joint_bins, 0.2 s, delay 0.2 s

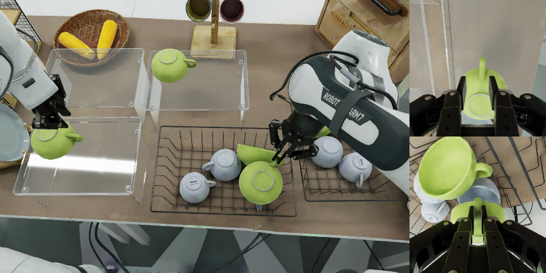R joints -14 -20 32 -140 36 106 32, 329 -141 136, -29 33 -90, -54 -83 -13, 11. L joints -15 -39 12 -141 5 104 82, 358 381 238, 5 -1 -100, -100 -5 -5, 30. Camera -8 4 855, 47 6 -88, 6 -100 -3

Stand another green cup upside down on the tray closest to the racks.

121 154 135 158 125 137 170 1 128 127 129 128 128 128 128 88
